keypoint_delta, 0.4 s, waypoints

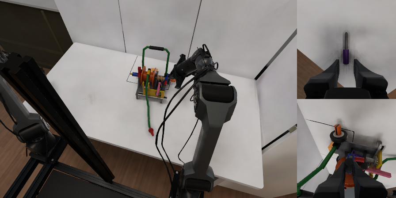R 118 655 597, -37 85 38, -19 32 -93, 15. L -586 776 598, 14 99 6, 47 -1 -88, 29. Camera 799, 0 82 57, 100 0 0

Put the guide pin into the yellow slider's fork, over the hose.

R500500500497505486503495514 L504510503501501496498500504
